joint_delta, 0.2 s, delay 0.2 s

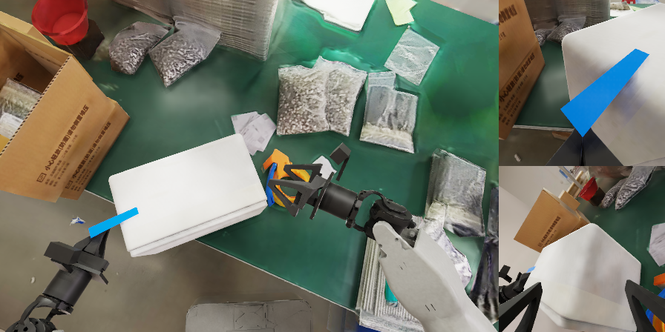R joints -2 -32 24 106 -73 -34 11, 535 -49 203, 50 84 -22, 48 -48 -74, 88. L joints -32 23 12 -117 18 19 22, 450 314 146, 86 -35 -38, -38 -93 0, 0. Camera 404 53 765, 27 -6 -96, -5 -100 5

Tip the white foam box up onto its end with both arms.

R484504524488495512513502 L517514497528508466529500
